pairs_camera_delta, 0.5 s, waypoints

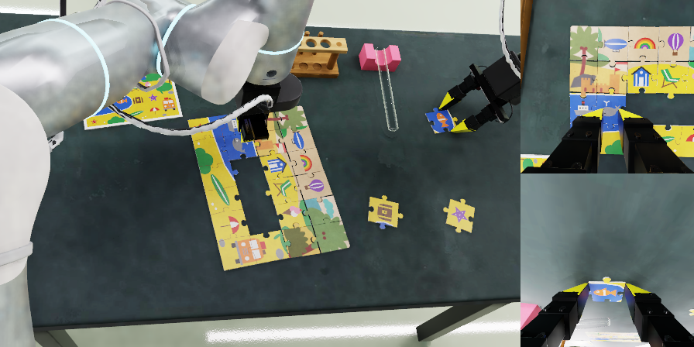R 406 -120 1103, -61 50 61, 27 86 -44, 51. L -30 -76 966, -14 48 86, 25 86 -44, 17. Camera 850, 15 -48 -86

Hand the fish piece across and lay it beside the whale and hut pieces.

R: position x=+1 y=-9 z=-10 rotation rx=+0.0 ry=+0.1 rz=+0.1 grip=-7 | L: position x=+13 y=+5 z=-6 rotation rx=+2.3 ry=-7.9 rz=-14.5 grip=-1
